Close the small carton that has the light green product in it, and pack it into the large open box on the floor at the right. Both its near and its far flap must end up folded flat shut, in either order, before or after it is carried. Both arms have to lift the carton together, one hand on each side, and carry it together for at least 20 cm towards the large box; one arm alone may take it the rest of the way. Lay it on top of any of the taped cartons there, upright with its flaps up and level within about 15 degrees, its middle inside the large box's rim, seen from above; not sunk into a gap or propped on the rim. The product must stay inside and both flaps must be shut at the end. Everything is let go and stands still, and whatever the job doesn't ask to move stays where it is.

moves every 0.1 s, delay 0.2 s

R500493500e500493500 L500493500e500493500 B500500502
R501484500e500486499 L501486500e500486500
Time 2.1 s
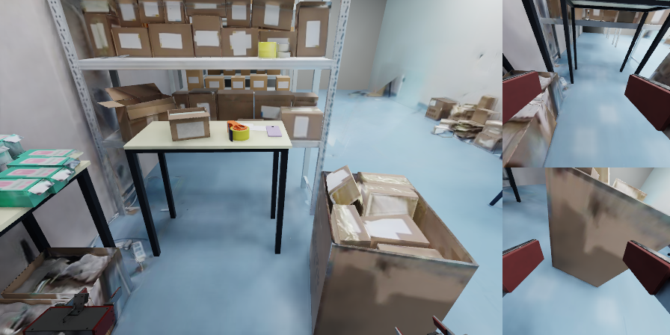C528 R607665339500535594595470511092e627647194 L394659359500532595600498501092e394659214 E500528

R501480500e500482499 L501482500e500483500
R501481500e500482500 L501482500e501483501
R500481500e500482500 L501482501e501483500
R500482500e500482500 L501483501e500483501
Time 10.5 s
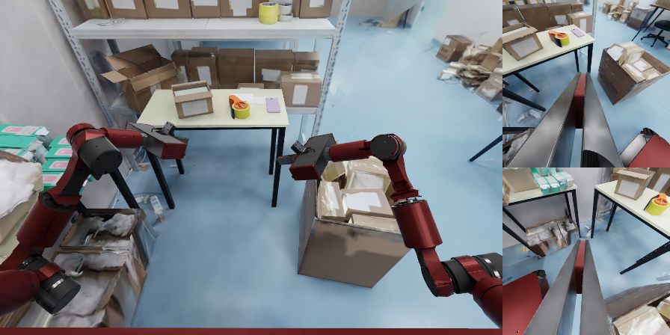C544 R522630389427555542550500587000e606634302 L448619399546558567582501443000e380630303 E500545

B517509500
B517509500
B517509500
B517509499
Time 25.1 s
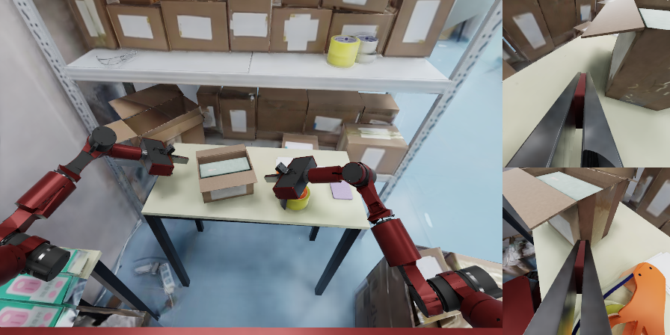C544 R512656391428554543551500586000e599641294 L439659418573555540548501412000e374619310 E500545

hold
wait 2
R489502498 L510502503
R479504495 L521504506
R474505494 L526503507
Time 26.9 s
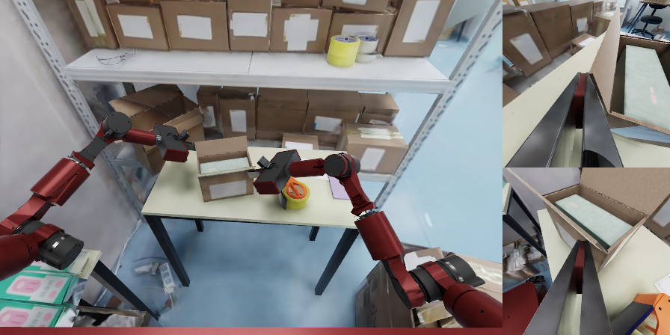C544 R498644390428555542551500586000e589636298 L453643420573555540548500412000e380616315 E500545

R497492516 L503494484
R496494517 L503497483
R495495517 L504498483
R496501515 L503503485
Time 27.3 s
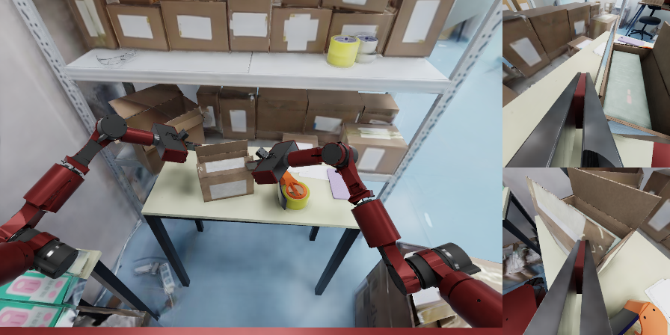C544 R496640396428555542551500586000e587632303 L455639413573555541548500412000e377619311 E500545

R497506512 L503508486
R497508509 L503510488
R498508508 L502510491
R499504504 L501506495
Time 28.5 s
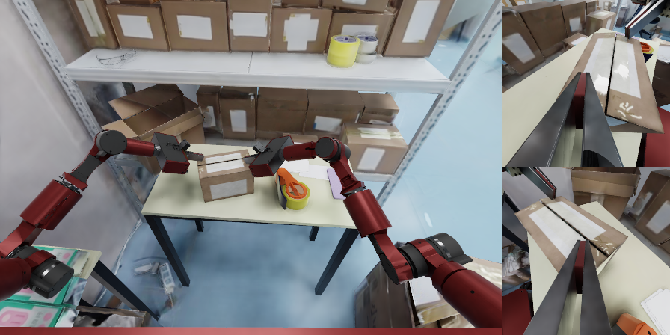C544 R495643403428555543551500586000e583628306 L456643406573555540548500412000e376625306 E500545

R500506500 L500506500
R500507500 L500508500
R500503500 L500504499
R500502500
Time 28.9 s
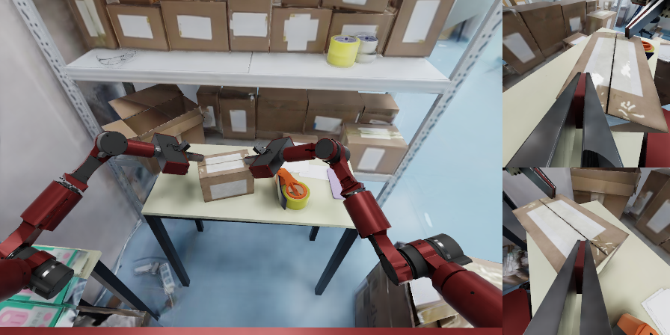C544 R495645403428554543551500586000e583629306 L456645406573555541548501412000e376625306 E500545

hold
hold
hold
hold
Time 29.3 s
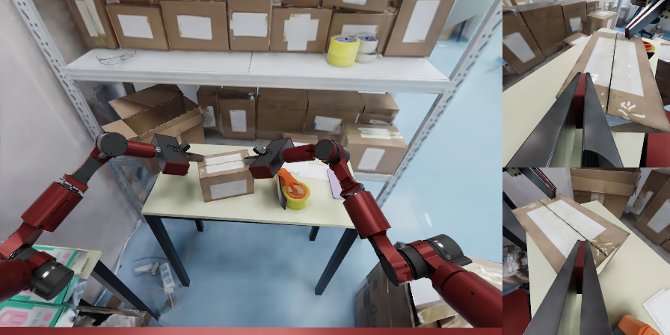C544 R495645403428554543551500586000e584628306 L456645406573554541548501412000e375625305 E500545

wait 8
R507494503505495497514 L493494497502501504514
R514487506510489493510 L487488494505503508510
R518486508513486490509 L483486492507504510509
R519486510515484489507 L482487491508505512507
R516498511516482488521 L485499491508506514521
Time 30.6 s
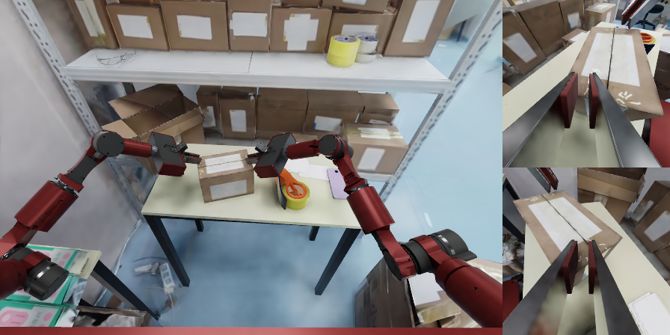C544 R499641405427556539537484592017e586625309 L452642403569559541544510411016e372624305 E500545

R512508511517481488519 L488509490509506514520
R509515509516482489523e496488508 L491516491509505513523
R507521507514484489519e493491505 L494521493507504512519
R500521504510488492507 L499521496505503509507
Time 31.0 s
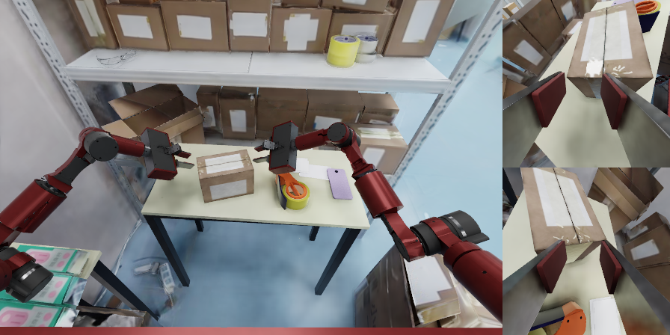C544 R505645409427560534504455589053e589619315 L446645400559568544532530410053e367623304 E500545

R496519501507492495500 L503520499504503506500
R493520500506494496506 L507520499503502505506
R491521500505494496505 L508520499503501504505
R492517500503495497505 L508517500502501503505
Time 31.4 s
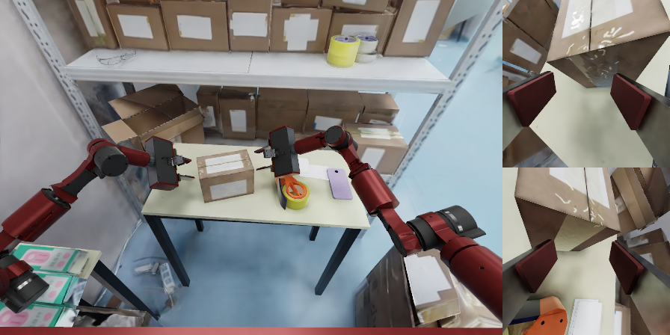C544 R504653411428562531486444582064e587617316 L447654398553571546524540411064e367626302 E500545

R493513500503497498500 L507514500501501502500
R496506500e492501497 L504506500
hold
hold
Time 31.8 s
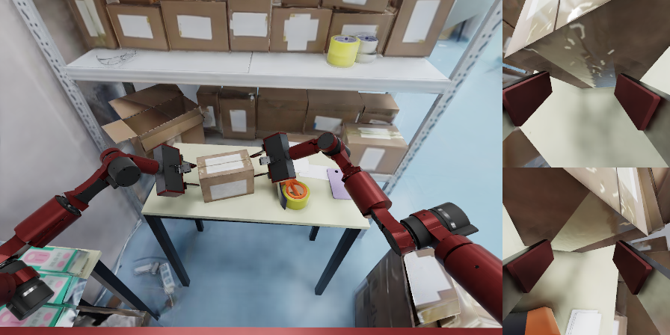C544 R502659411429564530480441578068e584616316 L449660398551572547521542412068e370628301 E500545

hold
hold
hold
hold
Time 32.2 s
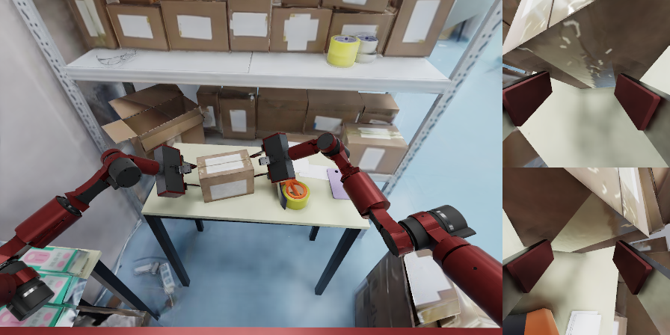C544 R501659411429563530480441578068e583617316 L449660398551572547521542412068e370628300 E500545

hold
R498500499 L502500500
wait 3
R494500499 L505499502
R494500499 L507499502
R497500499 L505499501
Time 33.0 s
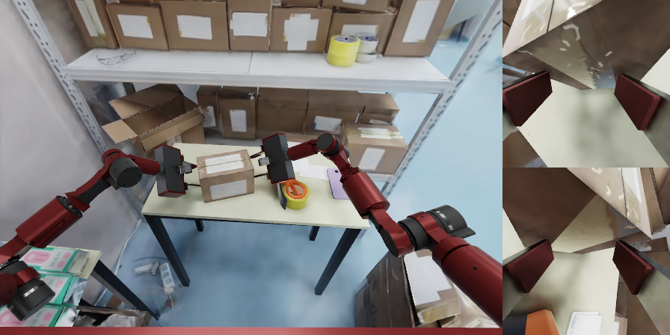C544 R501659411429564531480441578068e582617315 L450660399551572547522542412069e370628301 E500545

R497500499 L503500500
R498500499 L502500500
R499499499 L502499500
L502499499
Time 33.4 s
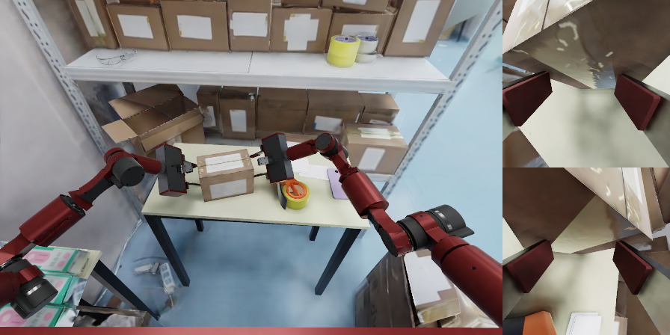C544 R501659411430564531481441578069e582616316 L450660399550573547522543412069e371628301 E500545

R499500498 L502499499
R499500498
R498499499 L502499500
R498500499 L502499500
L502499499
R499499499 L502499499
R499499499 L502500500
R498500499 L502499500
R498500498 L502499499
R498491498 L502491499
R498483499 L502483500
R499477500 L503477500
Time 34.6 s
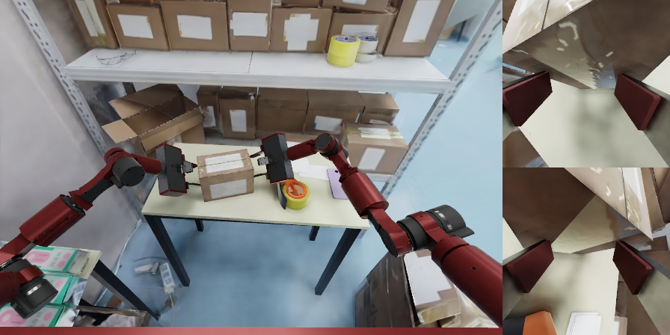C544 R501659410430564531481441579069e582616316 L450660399550573547522542412069e371627302 E500545

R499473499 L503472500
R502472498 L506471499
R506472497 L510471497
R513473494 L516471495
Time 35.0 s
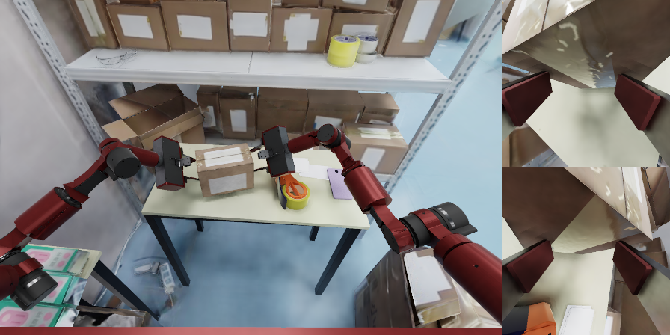C544 R501648410430564531479440578069e584615317 L451649399550573547521543412069e372624305 E500545

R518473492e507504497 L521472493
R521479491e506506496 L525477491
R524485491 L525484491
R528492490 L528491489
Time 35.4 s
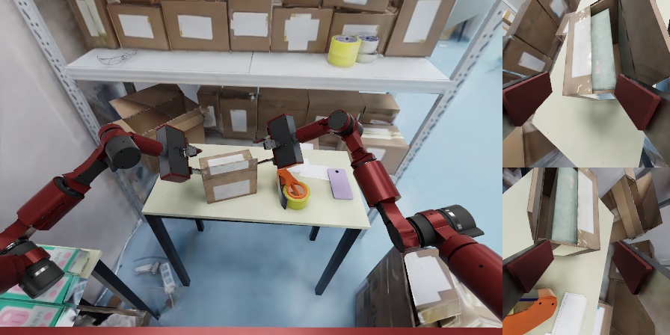C544 R506636406429563530480441578069e588617316 L460638396551572547522542412069e376622309 E500545

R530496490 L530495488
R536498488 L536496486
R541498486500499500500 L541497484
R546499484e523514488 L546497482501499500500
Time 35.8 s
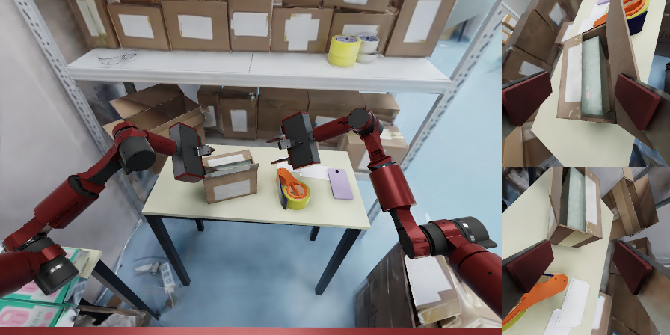C544 R520634402429564530479441578069e596621313 L473635391551572547522542412069e386622312 E500545

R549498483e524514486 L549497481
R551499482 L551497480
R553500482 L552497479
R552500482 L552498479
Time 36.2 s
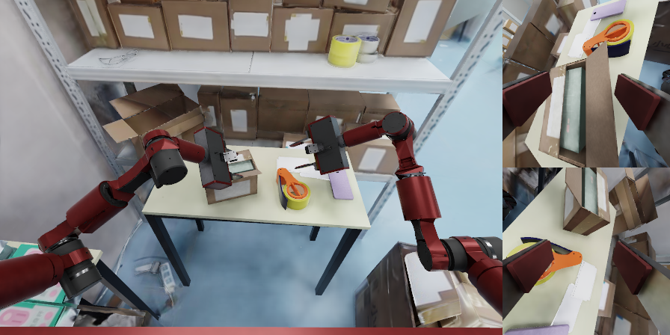C544 R540633394428563529479441578069e608626308 L494633383551571548523543413069e402624311 E500545

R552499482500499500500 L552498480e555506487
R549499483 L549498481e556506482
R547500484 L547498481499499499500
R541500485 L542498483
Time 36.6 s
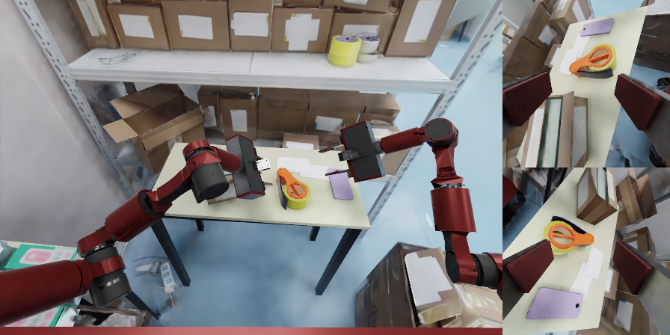C544 R562633387428563528478441578069e621630302 L517633374551571548522543413069e422625309 E500545

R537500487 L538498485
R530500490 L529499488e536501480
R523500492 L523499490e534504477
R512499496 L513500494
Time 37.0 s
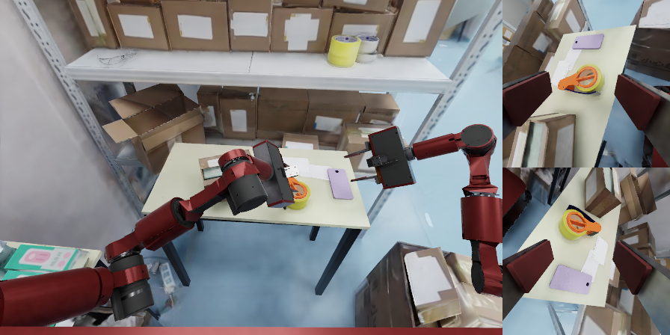C544 R579633381428563528479441578069e631630297 L532632368551571549523544413069e436624304 E500545

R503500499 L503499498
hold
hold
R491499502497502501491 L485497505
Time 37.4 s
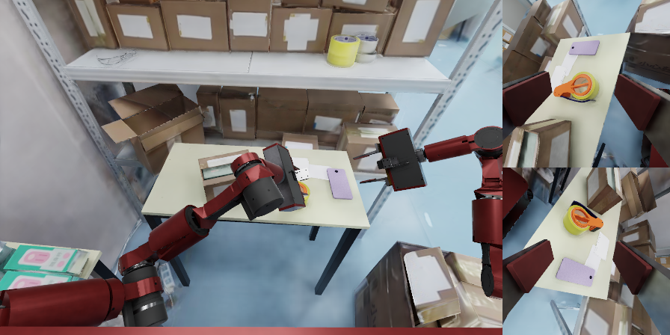C544 R582633380428563529479441578069e633630296 L536632366551571548523543412069e442626300 E500545

R482500503495504503491 L470493509
R473500505494506504488 L455490513500499501500e481508502
R467500506493508505489 L444488515e476508503
R462501506492508506487 L438488517
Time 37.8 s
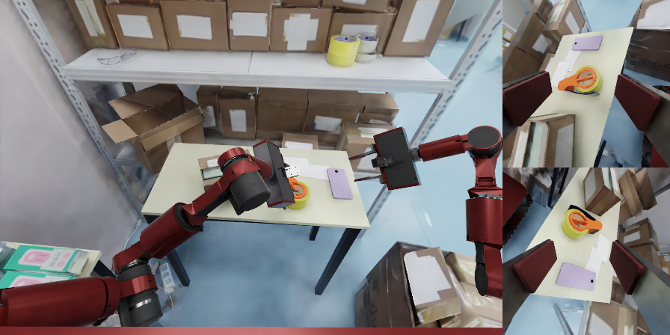C545 R575632381427563529486446583054e628631297 L524630370550572548523543413069e435627301 E500545

R460501507490509507490 L434488518500499500500
R460501507491509507488 L436490518
R461501507491509506490 L441494517
R461503507491509506489 L445499515500499500500
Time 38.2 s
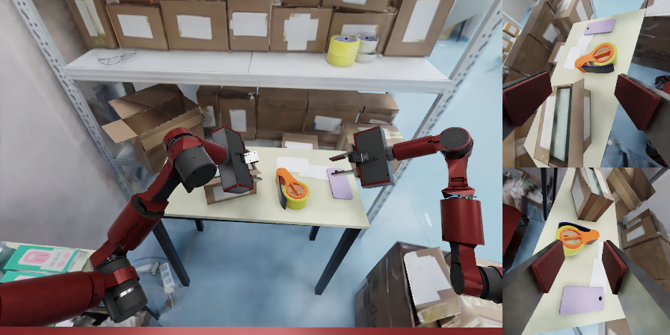C545 R559633385426559531503457590036e617634298 L496625377550572549524543413069e421629304 E500545

R462504507491509506490 L447502514
R461506507490510506489 L447505513
R460507508490510507491 L446507513500499500500
R462509507491509507490 L450510512
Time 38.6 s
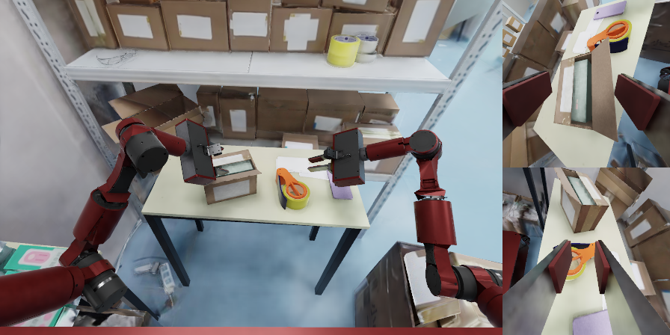C545 R542634388425558534521472594020e605635299 L473626383549572549524543413069e405631305 E500545

R463510507491509506491 L455512511
R468511505492508505488 L466513510
R472511503494507504491 L475513509500499500500
R477513501495505503500 L485517508
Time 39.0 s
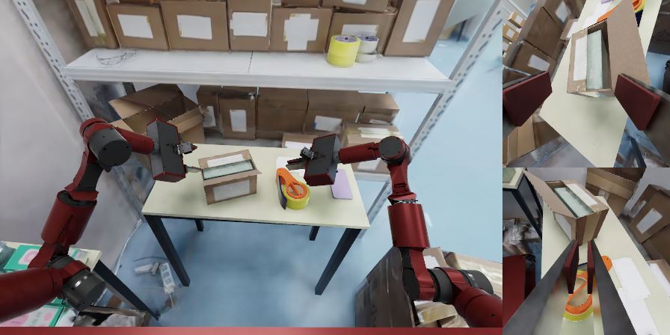C545 R526639391425555536536488593000e594637297 L453629389549571550525543413069e392632303 E500545

R481514499495504503500 L492521508
R484516499496504503500 L494524507
R485517498497503502500 L495526506
R488514498497503502500 L497523504
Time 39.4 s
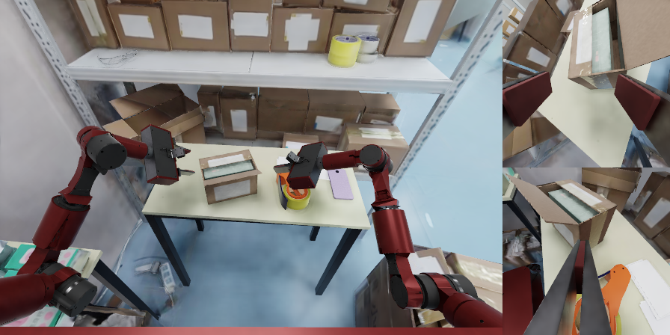C545 R518645391425554538543496590000e587639294 L449638392549571550525543414069e388635299 E500545

R491511499498502502500 L498519503
R496507499 L499510502
R499502500
hold
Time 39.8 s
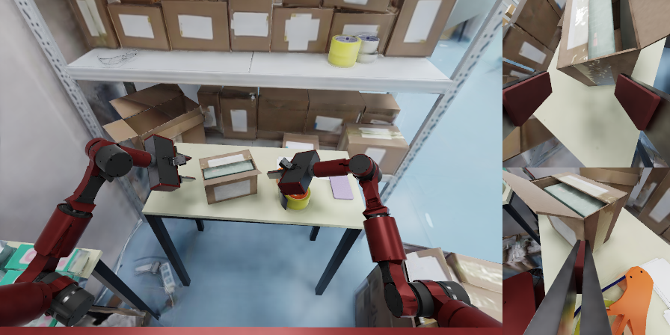C545 R514650391425554538546500589000e584640292 L448646393549572550525543413069e387637297 E500545

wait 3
R490502497
R479504494
R475505493
R474505493500501500500
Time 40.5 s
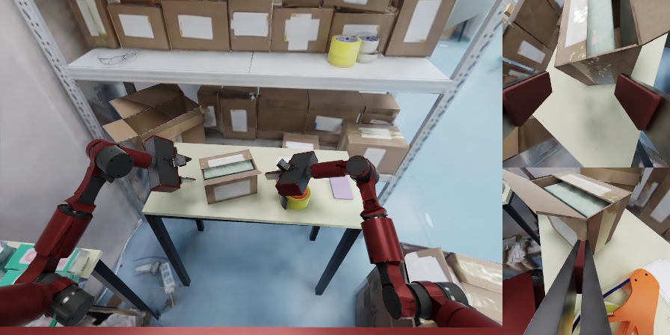C545 R510651390425554539546500589000e582640290 L448646393549572550525543413069e387637296 E500545

R481493495
R489480497
R494478502
R496481505
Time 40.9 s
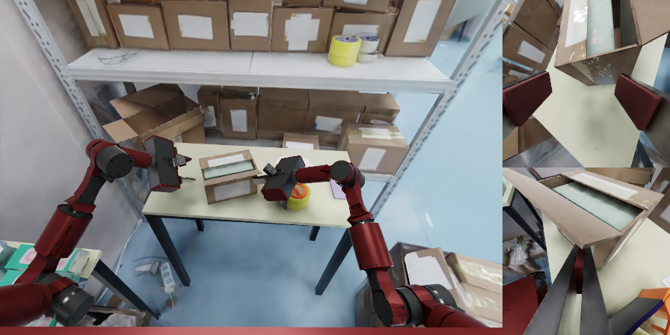C545 R502649387425554539546500589000e577640290 L448646393549572550525543413069e387637296 E500545

R497484508
R498486510
R497489513
R495492516
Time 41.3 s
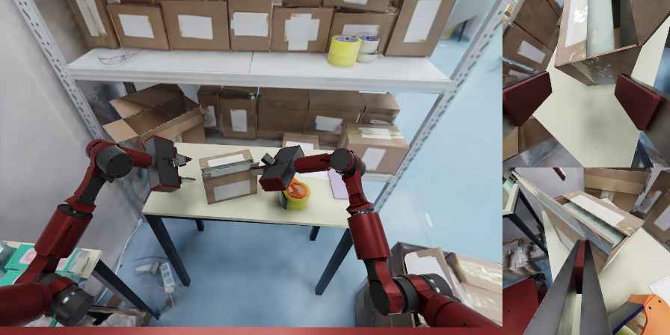C545 R500642390426554539546500589000e576636294 L448646393549572550525543413069e387637296 E500545

R495494517
R495496517
R495501515
R496505513
